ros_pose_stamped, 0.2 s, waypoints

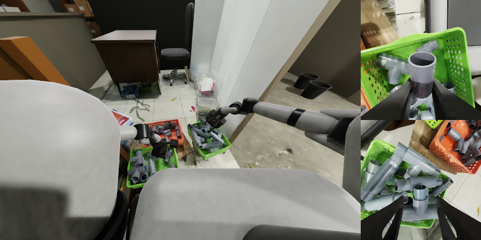R 485 -127 210, -1 42 -91, 67 68 31, 51. L 323 147 122, -18 -29 -94, -98 5 17, 29. Base. Camera 64 60 700, 69 -1 -72, 0 -100 1
right_pose: {position: {x: 0.4849, y: -0.1272, z: 0.2099}, orientation: {x: -0.348, y: -0.913, z: -0.200, w: 0.079}}
right_gripper: {position: 0.0505}
left_pose: {position: {x: 0.3229, y: 0.1467, z: 0.1220}, orientation: {x: 0.688, y: -0.705, z: 0.041, w: 0.167}}
left_gripper: {position: 0.0286}
base: {forward: 0.0000, left: 0.0000, turn_left: 0.000}

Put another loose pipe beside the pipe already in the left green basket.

right_pose: {position: {x: 0.4850, y: -0.1273, z: 0.2097}, orientation: {x: -0.347, y: -0.913, z: -0.200, w: 0.079}}
right_gripper: {position: 0.0517}
left_pose: {position: {x: 0.3105, y: 0.1506, z: 0.1237}, orientation: {x: 0.680, y: -0.713, z: 0.030, w: 0.168}}
left_gripper: {position: 0.0000}
